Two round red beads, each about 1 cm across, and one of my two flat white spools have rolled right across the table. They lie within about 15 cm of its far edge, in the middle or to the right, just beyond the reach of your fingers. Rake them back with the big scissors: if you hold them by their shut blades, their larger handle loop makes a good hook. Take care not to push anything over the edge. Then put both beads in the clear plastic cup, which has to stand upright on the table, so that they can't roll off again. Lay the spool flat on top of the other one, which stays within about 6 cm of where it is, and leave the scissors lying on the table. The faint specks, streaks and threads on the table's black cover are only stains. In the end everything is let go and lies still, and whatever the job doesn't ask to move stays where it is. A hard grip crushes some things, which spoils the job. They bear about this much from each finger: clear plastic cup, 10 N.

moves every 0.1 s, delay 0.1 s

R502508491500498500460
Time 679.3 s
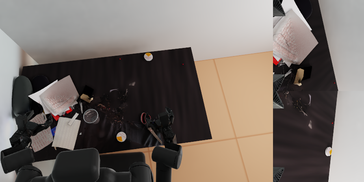C573 R528796316476560576595499530108e527779191 L364795312520558579597500476108e373783191

R503516482501495501460
R508533464500493502460
R511543452500491501465e496460441
R514550444499490501479e504455447
R515551443498490501488
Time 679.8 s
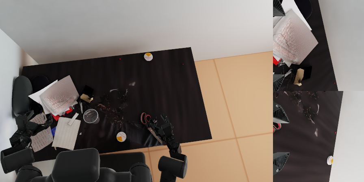C573 R529806304464555576590498543057e525770175 L364795312520558579597500476108e373783191

R513549445498490502500
R512546447500490502500e514476486
R512541454500491501500e522479492
R509537458499492500500
R505524473499495501500
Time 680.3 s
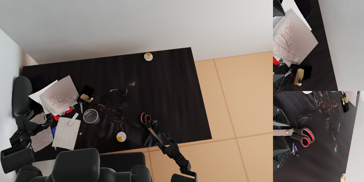C573 R535827279450553568580499560050e530757165 L364795312520558579597500476108e373783191

R504516483499497501500e516492502
R501506494e515492502
R500505495
hold
hold
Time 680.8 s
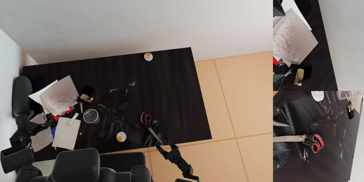C573 R536832273446553566577500563050e534756166 L364795312520558579597500476108e373783191

hold
R496505504500500500486
R492510508500500500486
R486517515500500500490
R483521519e509510514
R486518516e511507513
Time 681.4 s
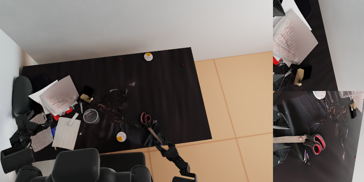C573 R533838277447553566578500563037e534758168 L364795312520558579597500476108e373783191

R490515508
R495512504
R498509503
R499506503
R499505501e508498504
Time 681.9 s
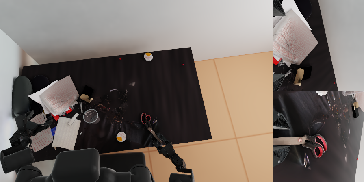C573 R529843281446553566578500563036e536761172 L364795312520558579597500476108e373783191

R500506499499500500463e509496502
R500506496498500500463
R502506496498501499474
R502507496498501499484
R502507496498500499484
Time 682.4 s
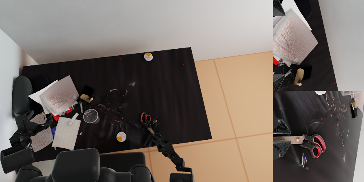C573 R529843282446552567577499563017e538761173 L364795312520558579597500476108e373783191

R502507496498500500484
R502507496
R502507496
R502507496
R502507496
R502507496
R502507496
R502507496
R502507496
R502507496
R502496496
R502486496
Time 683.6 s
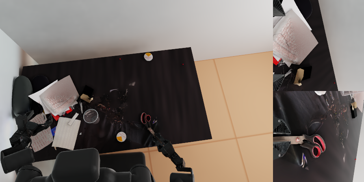C573 R529843282446552566577500563017e538761173 L364795312520558579597500476108e373783191

R494477510499502499490
R485472526500504499490
R472478543500505499490
R465487554499506499490
R459488562499506499490
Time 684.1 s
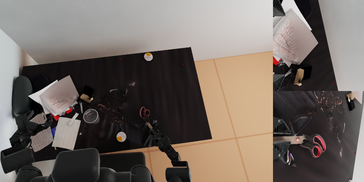C573 R523836292453557568582501557017e538760173 L364795312520558579597500476108e373783191

R459486564500506499490
R458485564501506500490
R459486564500507500490
R458485565500507500490
R457483566501506500490
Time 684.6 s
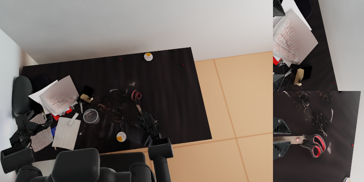C573 R504834321465562570590501544017e533777193 L364795312520558579597500476108e373783191

R458484566501506500490
R459486565500507499490e472520571
R462486560500506500490e474511566
R465486554500505500490
R476490537500504500490
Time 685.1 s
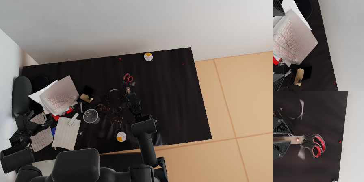C573 R486831351476565572595500532017e520788223 L364795312520558579597500476108e373783191

R483491524
R494496512e502498513
R498496505e506498507
R501496503
R500497502
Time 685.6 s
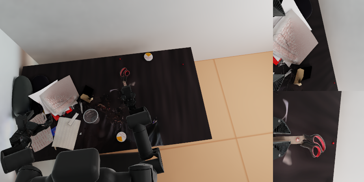C573 R481829358477565573595500530017e516788233 L364795312520558579597500476108e373783191

R499497502
R499497502
R500497502
R500498501
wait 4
R498499509
R495498518
R489499532
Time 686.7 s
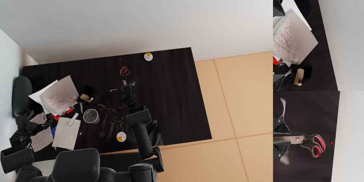C573 R481829361477564573596500530017e515787237 L364795312520558579597500476108e373783191

R486501543500500500490
R485503547e496484546
R484504547501500499490e497481546
R492509537
R492511526
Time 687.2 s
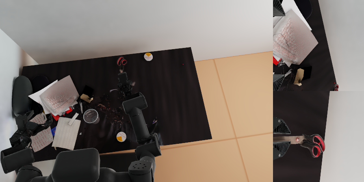C573 R474830382478564574596499529017e512782255 L364795312520558579597500476108e373783191

R494515512
R496516504e505495508
R498515499e510496505
R503512499
R499507495
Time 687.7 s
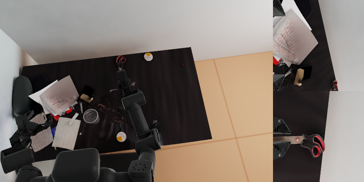C573 R472837387478564574596499529017e512778260 L364795312520558579597500476108e373783191

R496505489
R492505476e513507484
R490506466499498500490e517509477
R489506460499497499490
R488506458
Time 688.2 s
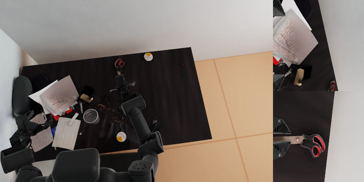C573 R470837378478563574595499530017e516781255 L364795312520558579597500476108e373783191

R486505458499498500490
R487505458e513507472
R488505458499498500490e514505472
R487505458499497500490
R487505457
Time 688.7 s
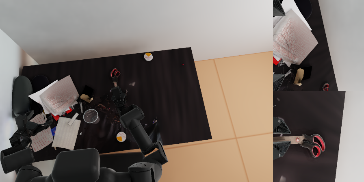C573 R464837358476563573595499533017e521785240 L364795312520558579597500476108e373783191

R487504457499498500490
R487504457499497500490
R487504458
R487504458499498500490
R486504457
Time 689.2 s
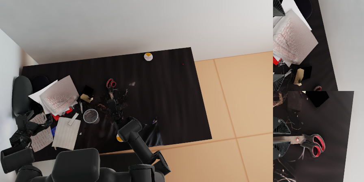C573 R457837338473563573593499536017e524787227 L364795312520558579597500476108e373783191

R489503462499498500490
R490502466
R494501476
R495501484500499499490
R498501492
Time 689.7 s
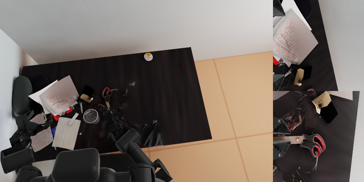C573 R453837323471564572593499538017e526786217 L364795312520558579597500476108e373783191

R499502496
R500502498
R501502499
R501502498
R501502498
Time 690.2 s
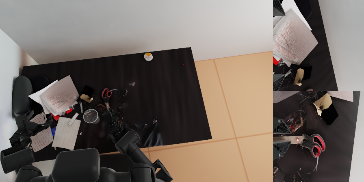C573 R452837322471564572592499538016e527786216 L364795312520558579597500476108e373783191

hold
R500494499
R500488499
R508480503500501501490
R517477506500503501490
R540484513501507500490
R555494516500510500490
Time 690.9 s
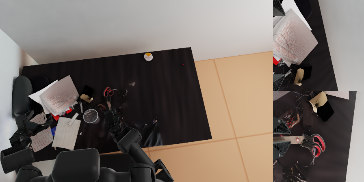C573 R458830323473564572594499535016e528785215 L364795312520558579597500476108e373783191

R565500517500512499490
R565499517500512500490
R565499516500511500490
R566499517500511500490
R566500517500512500490e501499494
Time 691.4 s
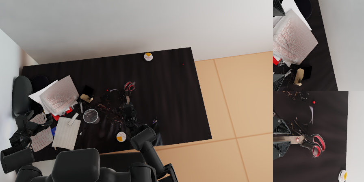C573 R489829332488564576599499517016e534782211 L364795312520558579597500476108e373783191

R567500517500512500490e498501497
R565500516500512500490
R566500516500512500490
R565498518500512500490
R566497519500512500490
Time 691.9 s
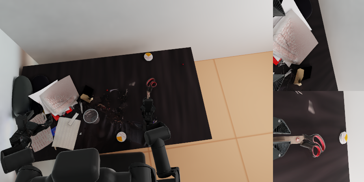C573 R522830340504564576600499496016e536782212 L364795312520558579597500476108e373783191

R565496519501511500490
R566497519501511500490
R558497517501511500490e499502520
R550496515501509500490e498502520
R532497511500506501490
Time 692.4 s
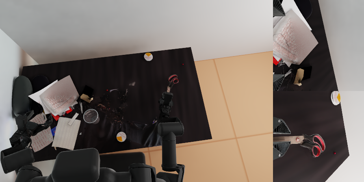C573 R554829349519564575597498477016e538781219 L364795312520558579597500476108e373783191

R521498507500504500490
R509497505
R504498502
R501498502
R501499501
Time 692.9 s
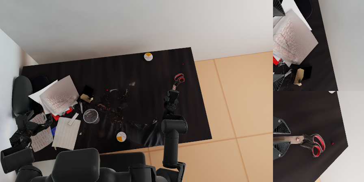C573 R561829351522564574596498472016e538781224 L364795312520558579597500476108e373783191

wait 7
R503499509
R506497518
R510498533
R513501543
R514503547501501500490
R513503547
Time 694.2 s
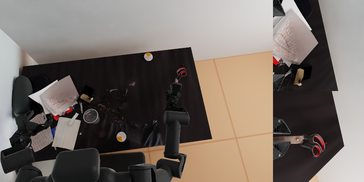C573 R566829365523564574596498472016e539779236 L364795312520558579597500476108e373783191

R508508537
R507509528
R503514514
R500516505
R497515500
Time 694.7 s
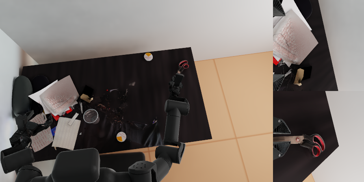C573 R571834379523563574596499471016e538774251 L364795312520558579597500476108e373783191

R496512499
R492506498
R487504495
R476505487500498500490
R468505481500497500490
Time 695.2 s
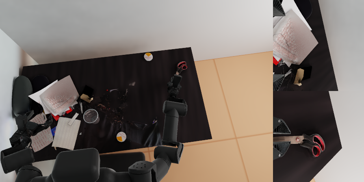C573 R567837378523562575596498472016e536777249 L364795312520558579597500476108e373783191

R463506478499496501490
R462505477499497501490
R462504477499497500490e485514474
R461505477499496501490e485513475
R461503477500497501490
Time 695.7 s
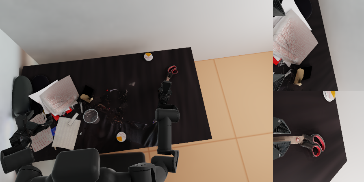C573 R550838368519563575597498477016e532782238 L364795312520558579597500476108e373783191

R463503476500497500490
R460504477499497501490
R461504477499497500490
R460503477500496501490
R461504476499496501490e498502479
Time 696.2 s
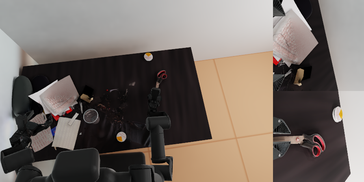C573 R532837358515563577598499482016e527786227 L364795312520558579597500476108e373783191

R462503477499497500490e500501481
R461502477499496500490
R460503477499496500490
R460503477500497500490
R460503477500497501490
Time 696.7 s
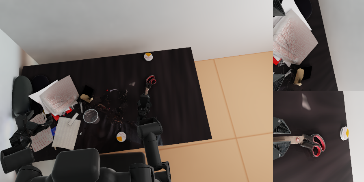C573 R514838347511563577599498487016e525787218 L364795312520558579597500476108e373783191

R460502476499497501490e501498486
R461501477499497501490e503498488
R461502477500495500490
R461502477500496500490
R460502476499497501490
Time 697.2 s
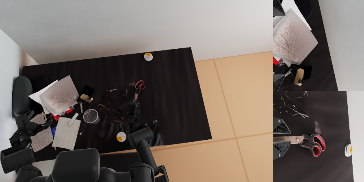C573 R496838337507562578600498493016e523787211 L364795312520558579597500476108e373783191

R460501477499497501490e498499493
R461501477499496501490e501499495
R461501477499496500490
R461501477500497500490
R459500477500496501490
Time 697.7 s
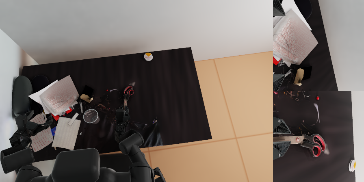C573 R475838325503563578600498498016e521787207 L364795312520558579597500476108e373783191

R460501476499496501490e497500498
R464500479499497501490e499501501
R468500482500497500490
R478500488
R485500491
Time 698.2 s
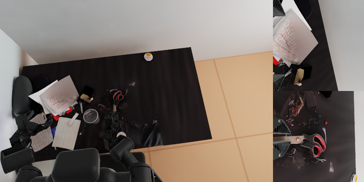C573 R461838317499563578600498503016e518787206 L364795312520558579597500476108e373783191

R494501495e505500505
R496501497e507500506
hold
hold
hold
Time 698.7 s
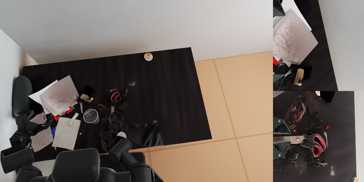C573 R458838315499563578600498503016e519787207 L364795312520558579597500476108e373783191

hold
R500494499
R500487499
R507479507499499501490
R514476513e511500514
R533477531499502499490e515500524
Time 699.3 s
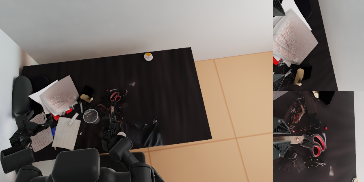C573 R459833316497565576600499504016e520787209 L364795312520558579597500476108e373783191

R544484542497503499490
R553485551498503499490
R552487550498503500490
R554488549497503499490
R553488549497503499490
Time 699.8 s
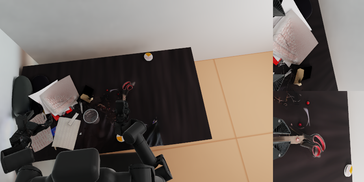C573 R483827338499571571600499501016e527785226 L364795312520558579597500476108e373783191

R553487550497503500490
R552487549497503500490
R547487544497503499490
R540489538498503500490
R527492527499502500490
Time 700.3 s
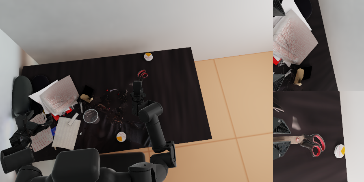C573 R505823358503575566600499497016e532781243 L364795312520558579597500476108e373783191

R518494517
R506497507
R503499502
hold
hold
